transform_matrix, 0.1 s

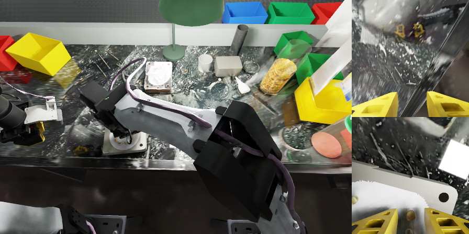R 297 156 57, 31 13 -94, 40 -92 1, 25. L 245 415 101, -1 0 -100, -90 -43 1, 25. Camera 56 -1 559, 49 2 -87, 3 -100 -1
right matrix: 0.861 0.403 0.309 0.297 0.382 -0.915 0.130 0.156 0.335 0.006 -0.942 0.057; gripper: 0.025
left matrix: 0.435 -0.900 -0.013 0.245 -0.901 -0.435 -0.003 0.415 -0.003 0.013 -1.000 0.101; gripper: 0.025

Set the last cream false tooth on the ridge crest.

right matrix: 0.862 0.403 0.308 0.293 0.382 -0.915 0.128 0.159 0.333 0.008 -0.943 0.099; gripper: 0.026
left matrix: 0.435 -0.900 -0.015 0.245 -0.901 -0.435 -0.004 0.415 -0.003 0.015 -1.000 0.101; gripper: 0.026
